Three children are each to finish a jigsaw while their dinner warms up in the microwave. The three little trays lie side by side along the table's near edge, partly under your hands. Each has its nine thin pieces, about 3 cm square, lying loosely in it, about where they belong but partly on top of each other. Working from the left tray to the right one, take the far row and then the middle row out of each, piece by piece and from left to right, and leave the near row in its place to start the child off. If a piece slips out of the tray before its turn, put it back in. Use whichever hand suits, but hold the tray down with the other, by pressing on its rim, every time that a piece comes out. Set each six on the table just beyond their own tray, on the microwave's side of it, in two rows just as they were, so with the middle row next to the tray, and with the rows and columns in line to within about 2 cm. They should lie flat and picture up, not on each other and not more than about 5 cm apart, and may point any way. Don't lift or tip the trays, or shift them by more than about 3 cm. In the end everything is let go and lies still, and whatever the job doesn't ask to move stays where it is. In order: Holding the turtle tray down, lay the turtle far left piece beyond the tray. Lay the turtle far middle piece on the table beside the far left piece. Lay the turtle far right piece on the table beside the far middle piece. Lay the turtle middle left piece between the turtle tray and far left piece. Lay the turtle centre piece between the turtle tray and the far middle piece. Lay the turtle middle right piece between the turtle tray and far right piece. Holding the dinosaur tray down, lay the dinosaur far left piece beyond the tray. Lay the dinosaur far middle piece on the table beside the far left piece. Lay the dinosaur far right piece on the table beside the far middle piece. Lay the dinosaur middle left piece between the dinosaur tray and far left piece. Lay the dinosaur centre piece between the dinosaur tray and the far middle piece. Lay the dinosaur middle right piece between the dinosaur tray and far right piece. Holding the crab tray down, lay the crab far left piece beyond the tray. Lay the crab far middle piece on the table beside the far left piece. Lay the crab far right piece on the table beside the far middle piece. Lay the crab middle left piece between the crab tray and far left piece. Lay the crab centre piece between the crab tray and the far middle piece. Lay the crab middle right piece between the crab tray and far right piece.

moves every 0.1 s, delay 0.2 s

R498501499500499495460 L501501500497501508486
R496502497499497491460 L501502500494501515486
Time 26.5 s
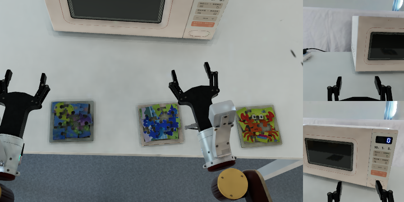C569 R537685343474500596596493526072e576681196 L446690341512502599599496488072e428680190

R492501495499496488460 L503499501492502520491
R488502493500495486460 L505500501491504523500
R483504490500494485471 L506498502491506525500
R481506488500494484488 L507501502490506526500
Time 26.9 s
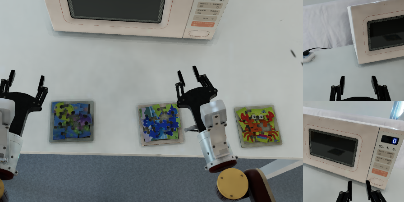C569 R535687342470506595593480530021e580680196 L446693341512515598597518485059e422679191

R477506485501493483500 L510501502489509528500
R475507484500492482500 L511502502488511529500
R473508482500491482500 L510500503488513530500
R471507482501490481500 L512502503487516531500
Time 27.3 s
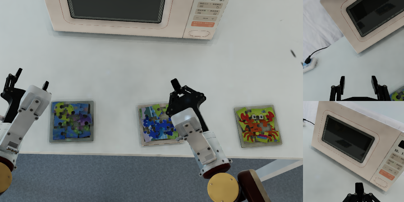C569 R527690337465515592582458539000e585679197 L448696341512536593580552470059e410675200

R470510480501489481500 L512502504487519531500
R469509480502488481500 L511502505487520530500
R468510480502488481500 L509503505487522530500
R467509480503487481500 L509504505486524529500
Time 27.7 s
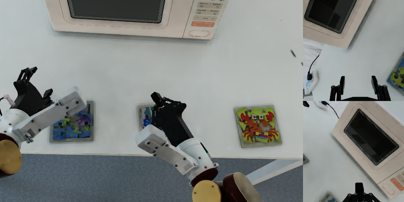C569 R515695330458527587561437549000e591678201 L453699340512558580539572442058e396664219

R467509479503486482500 L508504506486526527500
R469510480503486482500 L507504506486527526500
R470509481503486483500 L506505506486528524500
R470508481503486483500 L509505506485529521500
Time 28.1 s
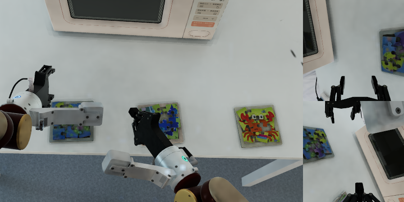C569 R502701322452538579531423556000e594676208 L457703340510578562484563424058e391650240

R473508483503486484500 L506504506486529519500
R474507484504486486500 L506503507486529517500
R478507487504487487500 L506504505486529514500e517474534
R479507487503487487500 L506504505487528511500e518471533
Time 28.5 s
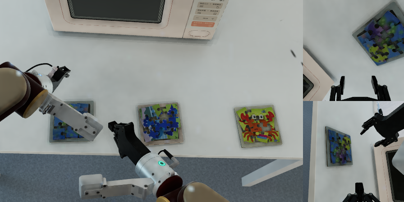C569 R491705314448549570500418557000e595675218 L461707340506592540435534432058e397642255

R483505491503488489500 L501503506488527510500
R485503492503488490500 L502503505487526508500
R491503495503490491500 L502502504488523506500
R493500498503491493500 L501502504490522505500e524477522
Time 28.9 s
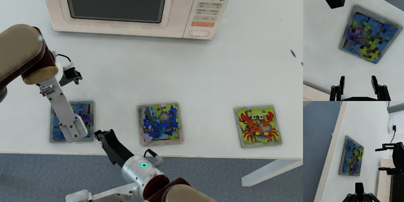C569 R483709309445556562475418552000e595674227 L464709340503598518408510463058e405633267

R497500500502495496500 L500501503491519503500e522475520
L496499505492517504500
L497499504496509502500
L499499503
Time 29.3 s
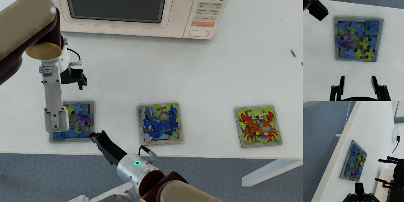C569 R480709308444559558463419547000e595672232 L465710340501600502400501494058e415627275

L498499501
hold
hold
hold
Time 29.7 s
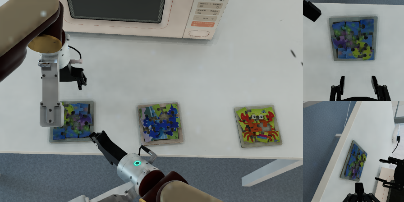C569 R480709308444559558463419546000e595672232 L465710340500600500400500498058e418626276

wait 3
R498511502 L493509493498498500477
R496521504 L487518487496496500477
R495526504 L483524482495495500485
R494525504 L485524481495494499500e491496496
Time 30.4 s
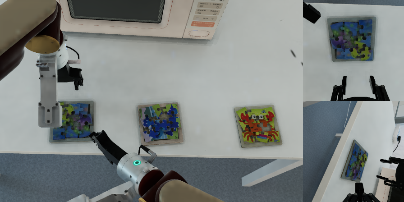C569 R480712309444559558463419546000e594672232 L463712339500600499400500497044e417626276

R496519502 L491515488497496500500e495488500
R498513499 L493503498
R499507499
R499505499 L502500500
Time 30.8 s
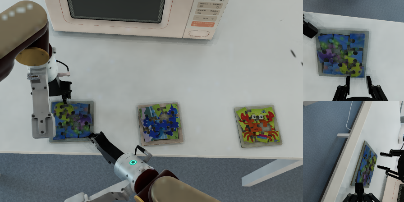C569 R479720311444559558463420546000e591674232 L458719334500600493400499491035e414625275

R499503499 Le503487504
R499503498 Le503484505
R500503498 L497499502
R500503498
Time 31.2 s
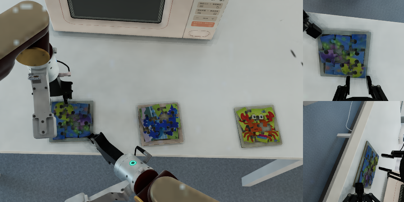C569 R479721311444559558463419546000e591674231 L458719334500600493400500491035e414623275

R500503498
R500503498
R500503498
R500503498
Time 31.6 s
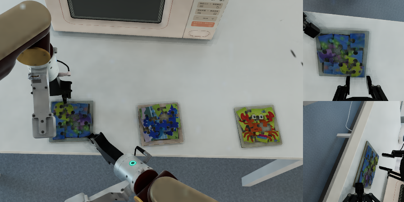C569 R479721311444559558463419546000e591674231 L458719334500600493400499491035e415621276

R500503498
R500503498
R500503499
R500503499
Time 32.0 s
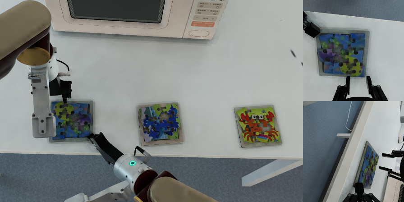C569 R478721311444558558463419546000e591674231 L458719334500600493400499491035e415621276

R501503498
R501503498
R501502499
R501502499 L499501501
R501502499 L499502502
R501502499 L499505501
R501502499 L499507499
R501502500 L499508497e504495503
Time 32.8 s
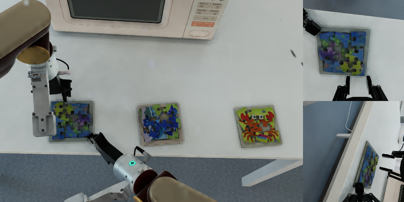C569 R478721311444558558463419546000e591674231 L458719335500600494400499490035e415621276

R501502500 L499508498e505494503
R501502500 L497503501
R501502500 L498501500
R501502500 L498501499500500500486
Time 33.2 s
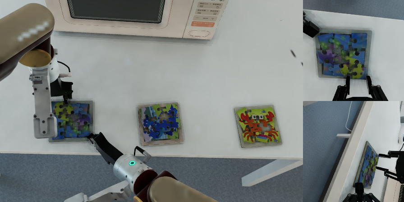C569 R478721311444558558463419546000e591674231 L458722335500600493400500491035e417620277

R501502499 L498502499500500500486
R501502499 L499501499500500500492
R501502500 L499500499499500501495
R501502500 L499497499499500501495e502493502
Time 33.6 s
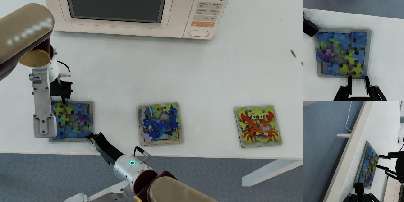C569 R478721311444558558463419546000e591674231 L458722335500600494400500491028e417619277

R501502500 L500494500500501500495
R500501500 L499487505503502500505
R500500500 L499482508505502500500
L499487506503501500500
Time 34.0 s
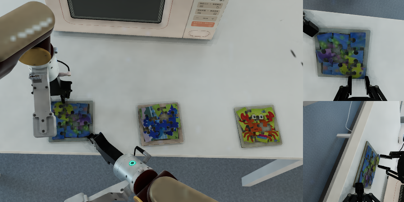C569 R478722311444558558463419546000e591674231 L458720335499600494400499491028e417618277

L501495503
hold
hold
hold
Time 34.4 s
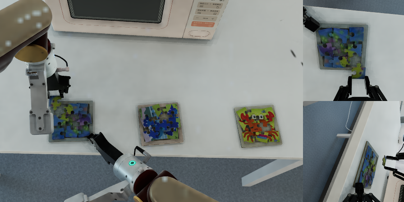C569 R478722311444559558463419546000e591674231 L457716337499600497400499492028e415615277

hold
R500501500 L499500512503500500500
R501502500 L496501524505500500500
R501502500 L493503538506500500500
R501502500 L490505549508500500500
R501502500 L491507543507499500500
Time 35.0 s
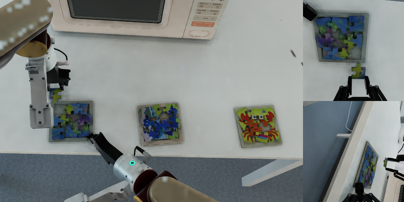C569 R478722311444559558463419546000e591674231 L457716344500600502400500493028e418616278

R501502500 L492509532506499500500
R501502500 L495510516503499500500
R501502500 L496510503
R500501500 L498507499500500500514
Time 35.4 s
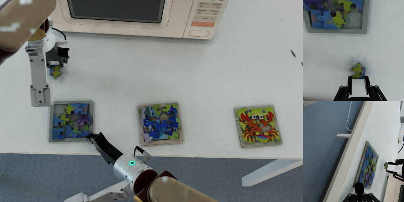C569 R478722311444559558463419546000e591674231 L455719360501599512400501493028e428621281

L500504499500500500509
hold
hold
hold
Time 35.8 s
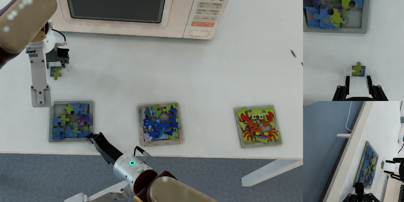C569 R478722311444559558463419546000e591674231 L454721360501599512400501493037e429622281

hold
L499495500
L499489500
L504487493499502499500
L509488485497505498500
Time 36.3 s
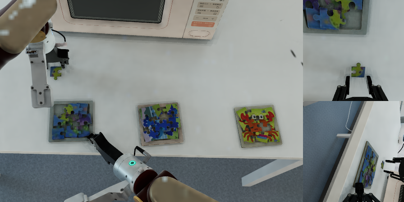C569 R478722311444559558463419546000e591674231 L454720360500599511400501493037e428622281

L518492472496507498500
L524495462496507497500
L527498457495508496500
L527498457494509497500
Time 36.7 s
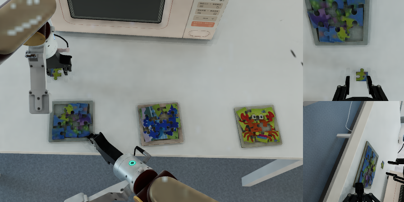C569 R478722311444559558463419546000e591674231 L458717351503600507400503499037e423618279

L521501467496507498500
L514505477497506498500
L505504489498503499500
L501502496
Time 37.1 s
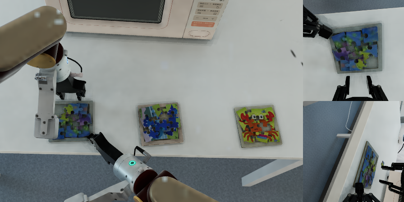C569 R478722311444559558463419546000e591674231 L468718335507600499401507509037e417616277

hold
hold
L500504498
R501502500 L501508498
R501502499 L500508499
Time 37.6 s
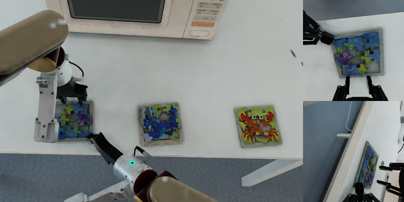C569 R478722311444559558463419546000e591674231 L468719334507600498401508511037e416617277

R501502499 L500506500
R501502500 L500503501
R501502500 L500502501
R501502500 L500501501500500500485
